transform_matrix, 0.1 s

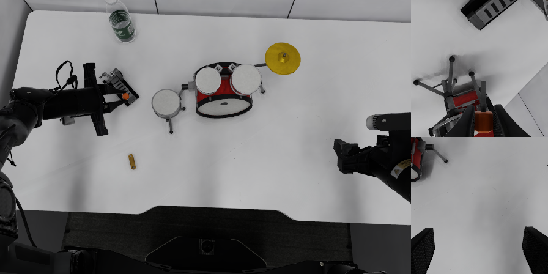R 268 -265 274, 56 11 -82, 16 -99 -2, 76. L 392 243 125, 43 -59 -69, 90 21 38, 15. Camera 100 16 864, 27 2 -96, 6 -100 0
right matrix: 0.810 0.161 0.565 0.268 0.120 -0.987 0.109 -0.265 0.575 -0.021 -0.818 0.274; gripper: 0.076
left matrix: 0.074 0.902 0.425 0.392 0.783 0.212 -0.585 0.243 -0.618 0.376 -0.690 0.125; gripper: 0.015

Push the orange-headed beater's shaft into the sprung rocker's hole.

right matrix: 0.809 0.161 0.565 0.268 0.120 -0.987 0.109 -0.265 0.575 -0.020 -0.818 0.274; gripper: 0.075
left matrix: 0.039 0.864 0.502 0.422 0.724 0.322 -0.610 0.257 -0.689 0.387 -0.613 0.132; gripper: 0.000
